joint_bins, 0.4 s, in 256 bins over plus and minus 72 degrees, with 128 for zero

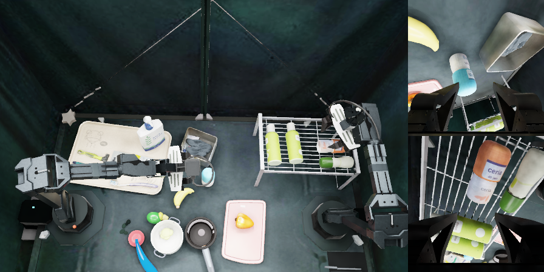R joints -88 -26 19 10 94 75, 226 -411 240, 4 19 -98, -94 -33 -10, 54. L joints 17 -2 30 19 22 3, 150 42 115, 30 -60 -74, 95 9 31, 54. Camera -297 3 1304, 44 0 -90, 3 -100 1

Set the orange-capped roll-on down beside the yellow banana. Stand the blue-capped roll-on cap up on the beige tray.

125 128 129 128 127 124 255 130 137 111 103 147 134 255
